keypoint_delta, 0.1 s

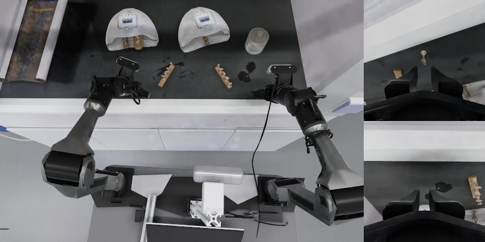R 307 755 360, -1 85 53, -100 -1 -1, 14. L -179 799 399, 18 88 44, -92 -1 39, 24. Camera 852, 0 95 31, 100 0 0

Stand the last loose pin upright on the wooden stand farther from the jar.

R500500500505500500496500500 L500504501497500500506499497
